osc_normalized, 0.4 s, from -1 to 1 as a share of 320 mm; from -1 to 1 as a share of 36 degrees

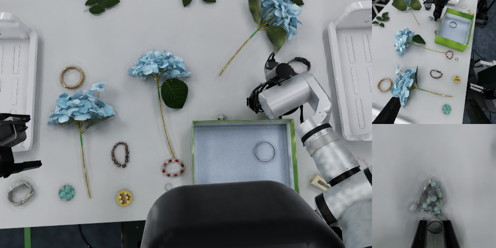R 403 -230 14, 17 0 -98, 1 -100 0, 21. L 284 320 324, 14 -68 -72, -96 -27 7, 88. Camera 166 13 1055, 18 -1 -98, -6 -100 0

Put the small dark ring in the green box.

[-0.118, 0.008, 0.273, -0.130, 0.104, 0.136, 0.87, 0.000, 0.000, 0.000, 0.000, 0.000, 0.000, -1.00]
